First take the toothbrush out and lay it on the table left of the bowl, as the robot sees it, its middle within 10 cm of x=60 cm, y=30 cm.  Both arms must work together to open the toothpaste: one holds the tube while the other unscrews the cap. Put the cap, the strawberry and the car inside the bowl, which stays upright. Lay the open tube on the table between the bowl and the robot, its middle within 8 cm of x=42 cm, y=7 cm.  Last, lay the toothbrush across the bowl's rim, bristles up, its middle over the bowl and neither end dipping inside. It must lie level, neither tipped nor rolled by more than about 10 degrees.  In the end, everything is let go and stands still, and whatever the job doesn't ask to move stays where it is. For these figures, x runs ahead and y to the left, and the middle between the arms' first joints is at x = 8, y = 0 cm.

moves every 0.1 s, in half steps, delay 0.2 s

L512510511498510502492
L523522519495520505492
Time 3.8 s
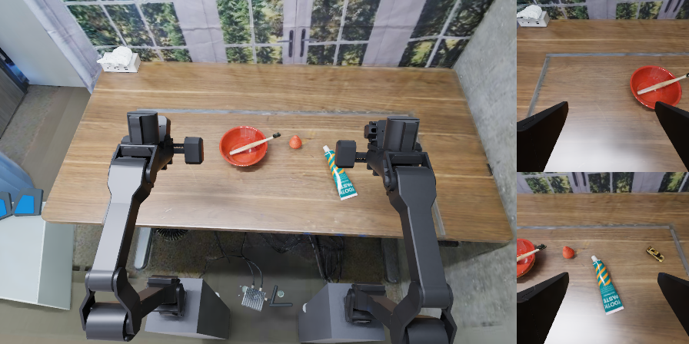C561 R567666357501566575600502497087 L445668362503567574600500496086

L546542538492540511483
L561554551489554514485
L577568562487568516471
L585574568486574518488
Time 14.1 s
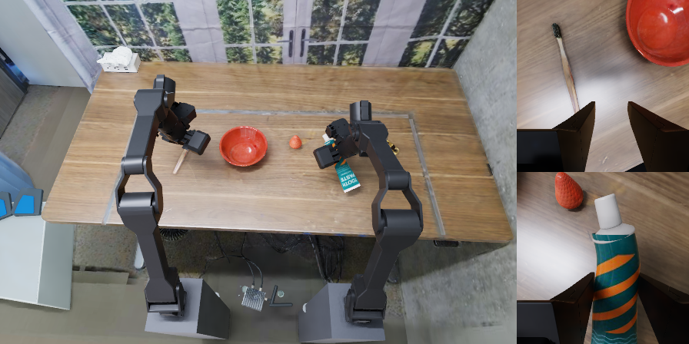C561 R558713382480590539590501543036 L448699379519597517586492449032

R380480436546470523490 L591436432514544493500
R379480433546470523490 L591434432514542493500
R383482434546470523490 L591434432516542493500
R384482436544470523490 L593434431516544493500
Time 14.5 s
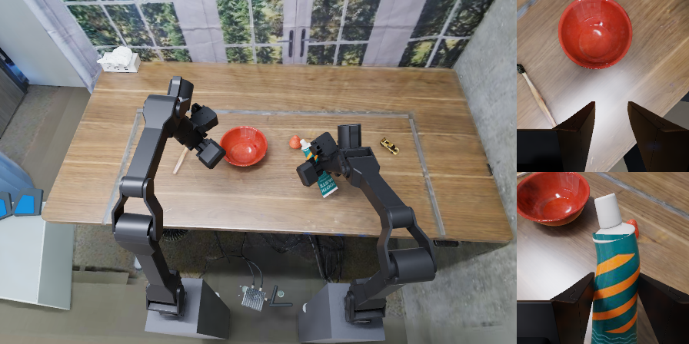C561 R537706371458570557580498561036 L466685366530593519566494425032

R403484446537476520490 L596454446516542493500
R421486454531480516490 L598474460513538494500
R449490470522488512490 L587500481511530494500
R463492479515490509490 L576518497509526496500
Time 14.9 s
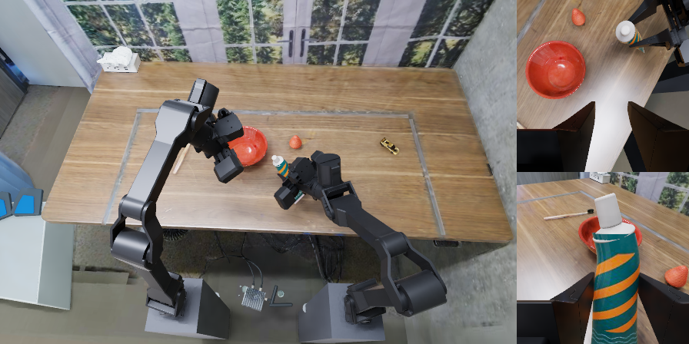C561 R513702358436542564567490574036 L487674353541589519539501408032

R482496490507496504490 L552522504507518497500
R495500497 L536516505505514497500
L516506503502506498500
L506502501
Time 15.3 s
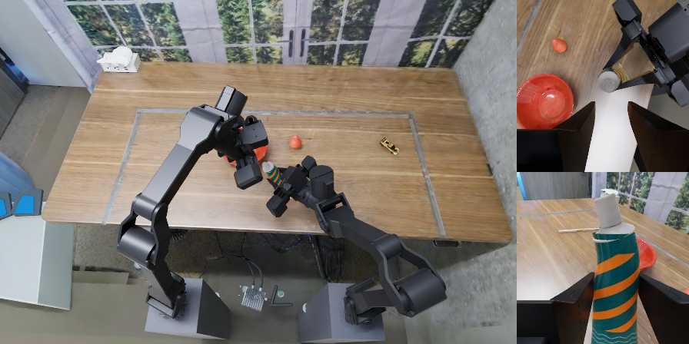C561 R509701356432535564564487576036 L499677352546587517526505404032

hold
hold
hold
hold
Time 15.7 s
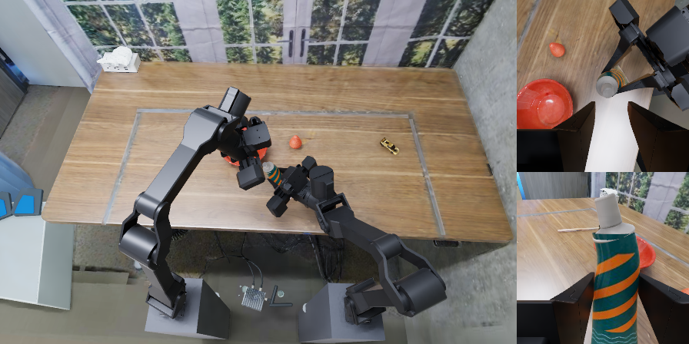C561 R509701356432535565565487575036 L500678352546587516525505403032

L507512505502504500500
L516526509504506503500
L522540511501506504500
L524546511
L516536509
L511524506
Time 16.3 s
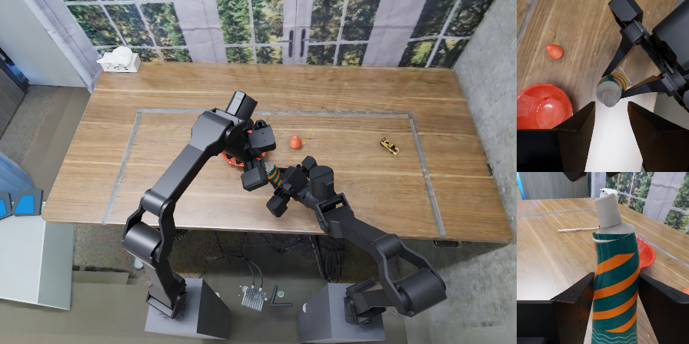C561 R509701356432535565565487575036 L504684354545588516521507402032

L505512503502500500468
L502504500502500500468
L500500500500500500482
L500500500498500500488
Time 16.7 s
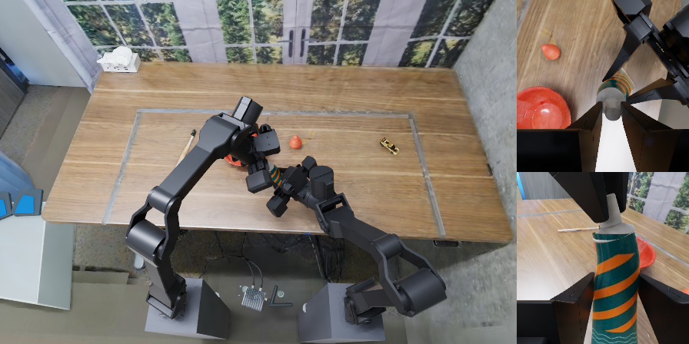C561 R509701356432535565565487575036 L505688355545588516521507403015

L500500500500500500488
L500500500500500500488
hold
hold
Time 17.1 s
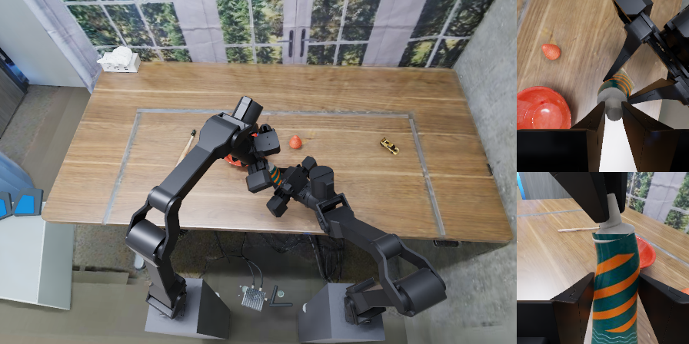C561 R509701356432535565565487575036 L505688355545588516521507403013

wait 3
L500500500495490497490
L500500500489480496490
L498500500479460492490
L498498500472446488490
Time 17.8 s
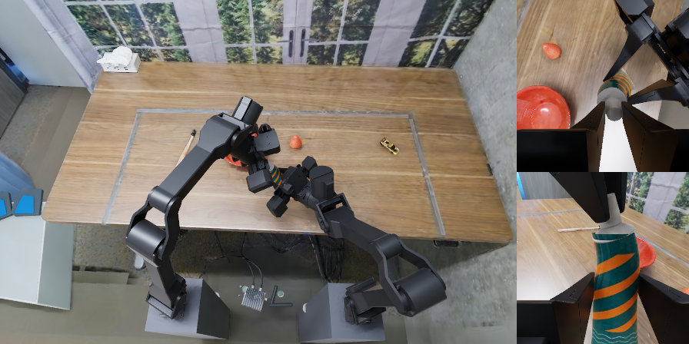C561 R509701356432535565565487575036 L505688355545588516528504404013

L498498500463428482490
L498496500457418479490
L498498500455418481490
L500496500457420481490
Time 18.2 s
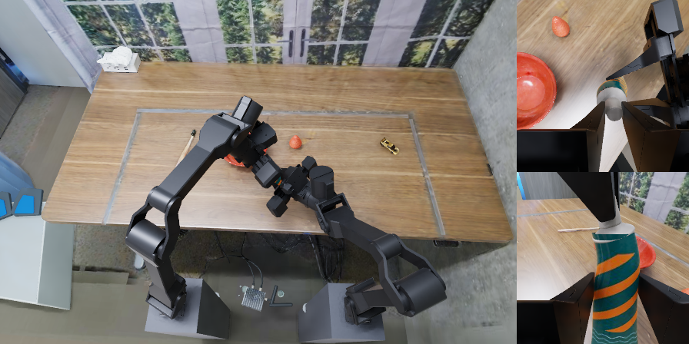C561 R509701356432535565565487575036 L505688355545588517567479429013

L498494498465432483490
L496494497470442486490
L496492497480462490490
L496490499487474493490
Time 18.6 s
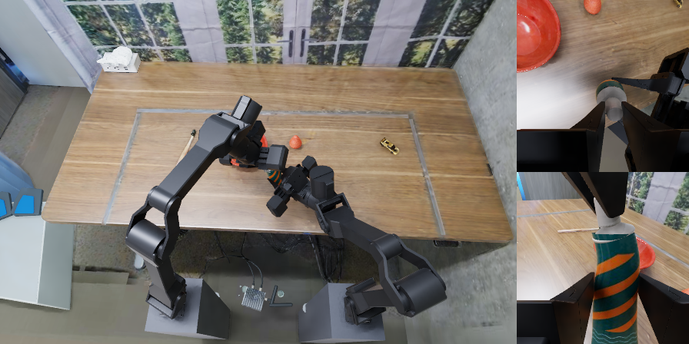C561 R509701356432535565565486575036 L505687355545588517588459476013

L496490499493484496490
L496490499495488497490
L496492499495490497490
L494490499495492497490
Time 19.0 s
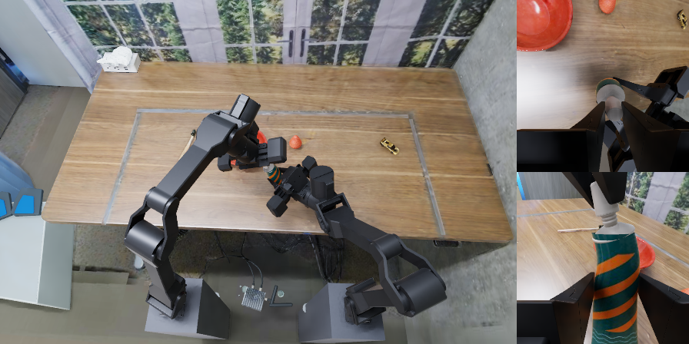C561 R509701356432535565565486575036 L504685355545588517589456491013

L495488497496492497490
L496492499498494500490
L498494500498494500490
L496494497496494499490
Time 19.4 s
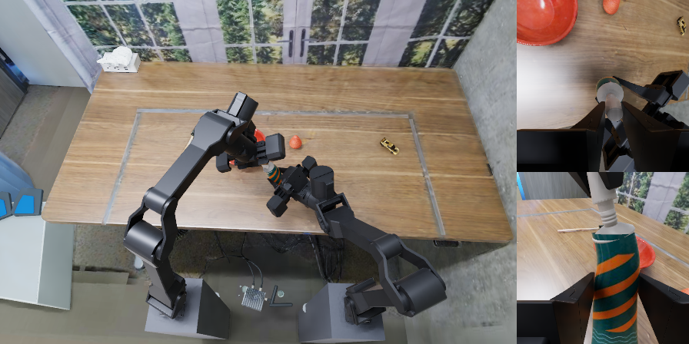C561 R509701356432535565565487575036 L504683355545588517589454498013

L496492499496494497490
L496490499496494497490
L498494500
L496494497498496500490
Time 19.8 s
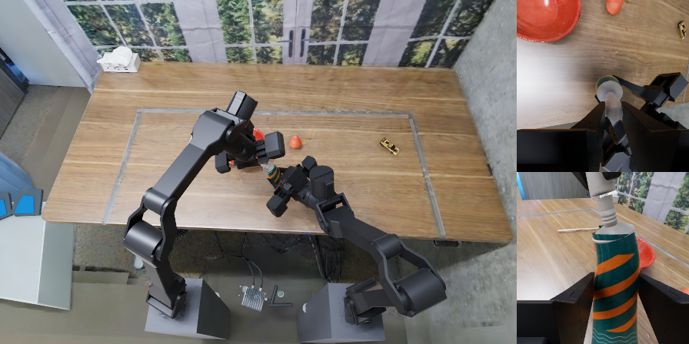C561 R509701356432535565565487575036 L503682355545588516589454502013

L496492499498494500490
L496490499498494500490
L498496500
L498498500
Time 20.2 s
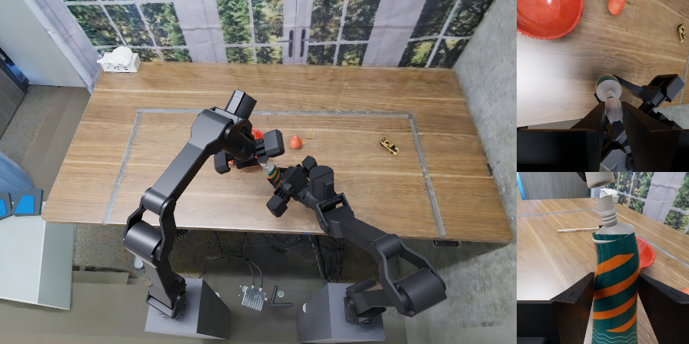C561 R509701356432535565565487575036 L503681354545588516588453506013

hold
hold
L493494515500500502490
L486490530499500506490
L476500559500500512490
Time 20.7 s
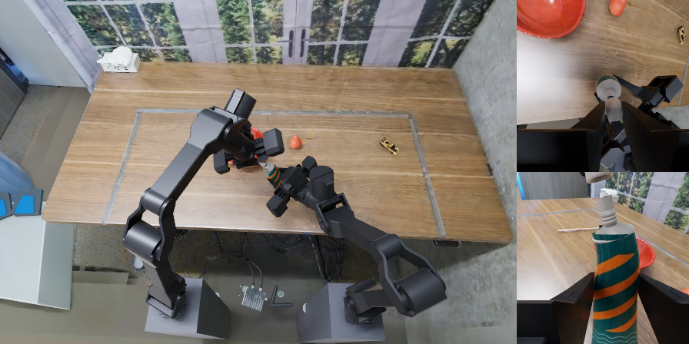C561 R509701356432535565565487575036 L502680355545588516588454507013

L468512577499500516490
L470544592496500520490
L473570595496498522490
L478588593502498521490
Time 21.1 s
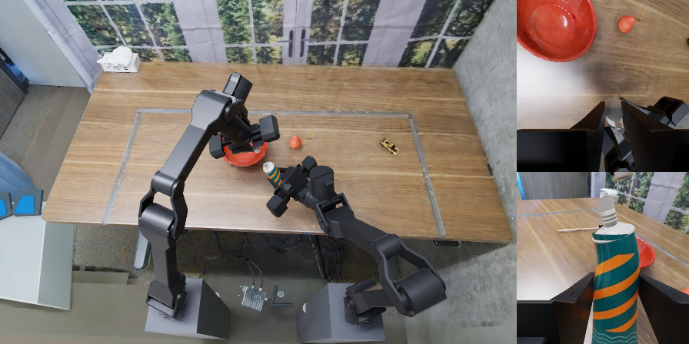C561 R509701356432535565565487575036 L497683369536592515592462507013

L480590592507498518490
L483600576504498519490
L488612559500498520490
L498612532494500521490
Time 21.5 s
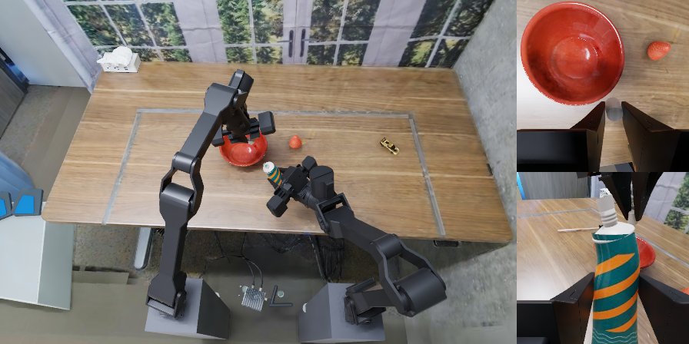C561 R509701356432535565565487575036 L493700385525595517596474508013

L499606514489500522490
L501582506493500515490
L504564503497500505490
L502544502
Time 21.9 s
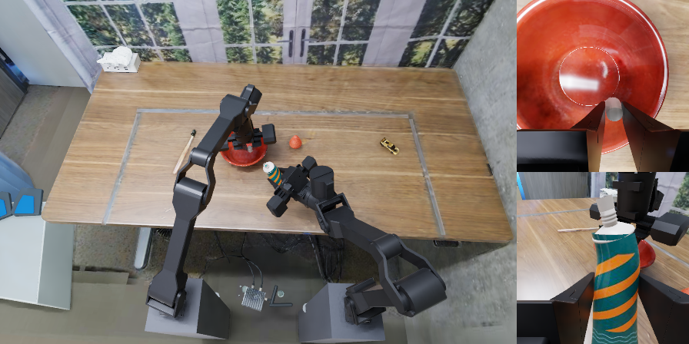C561 R509701356432535565565487575036 L492721390511599512599488508013

L500530502
L500514500500502500518
L500504500500502500518
L500502500498500500516
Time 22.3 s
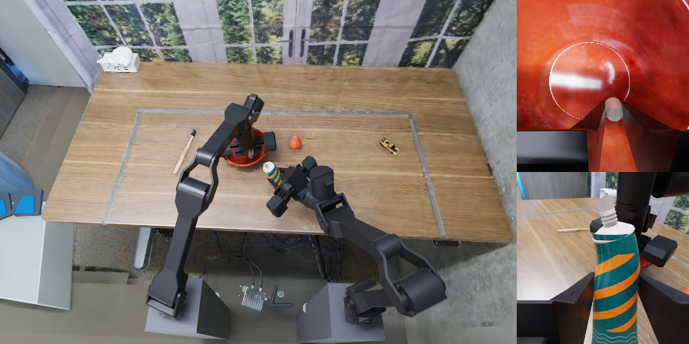C561 R509701356432535565565487575036 L492730391509599512599490508013

hold
hold
hold
hold
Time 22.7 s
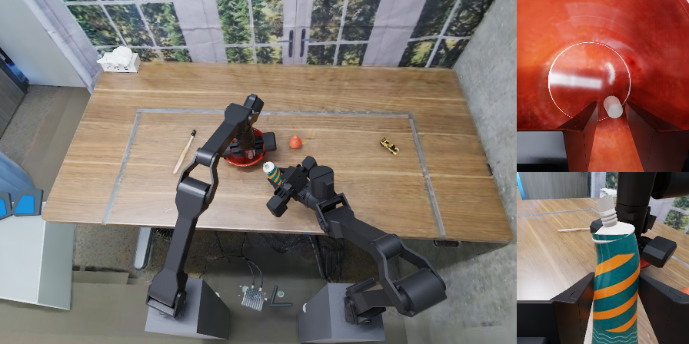C561 R509701356432535565565487575036 L492730391509599511599490508028

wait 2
L500484498
L498466498
L497436495506506501500
L497416493512510500500
R492504500493498493490 L481412492514516501500
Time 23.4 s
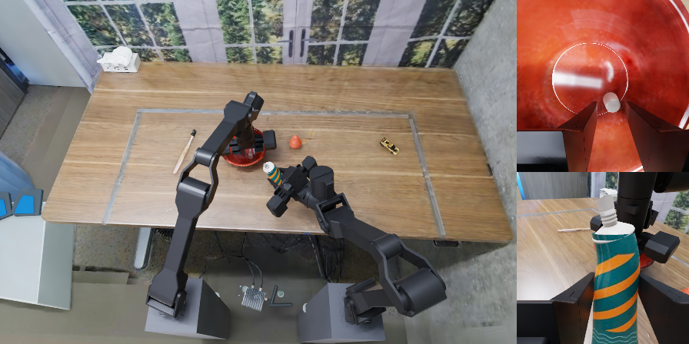C561 R509701356432535565565487575036 L492724390510599511599490507028

R483510503487496483490 L465420491514516503500
R467522504476492469490 L427440488516520503500
R456532504467490459490 L399456484520522504500
R448538504461488450490 L377470482520524504500
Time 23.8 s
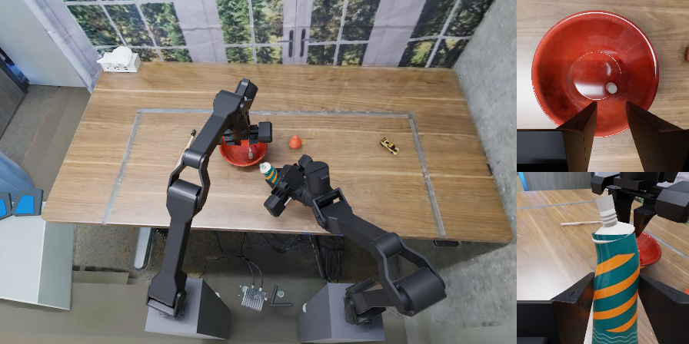C561 R506704356435548559561487578036 L486708388511597520599490495028

R444544503456486442490 L377472482522526504500
R442544503455484440490 L375472482522526502500
R445546501453484440490 L375474482522526504500
R453552501461488450490 L383472481520524504500
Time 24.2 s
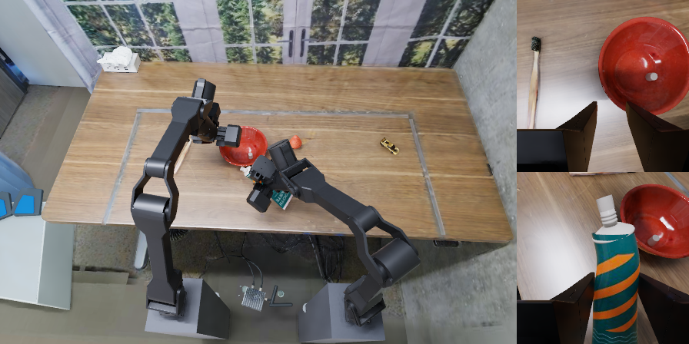C561 R495712357456584533548490587036 L461702386515593532597493476028

R461560502469490459490 L389474482518524503500
R475564503484496478490 L405478485516520503500
R485560503495498493490 L423482487514516503500
R493546503 L449490490508512502500
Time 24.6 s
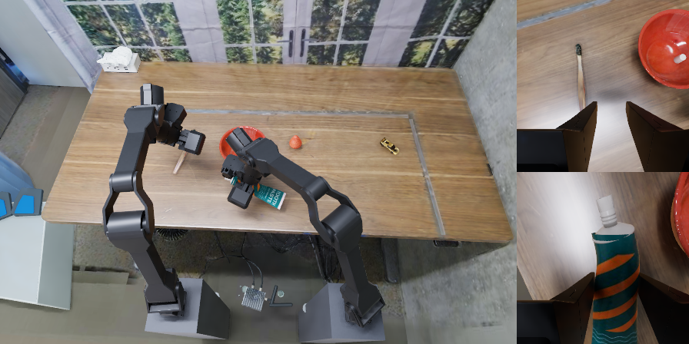C561 R488724356482598510539498592036 L438696382520589541592498460028

R497532504 L465492493506508501500
R500516500500500500523 L484494497
R502506500500500500523 L494500499
R500500500500500500522
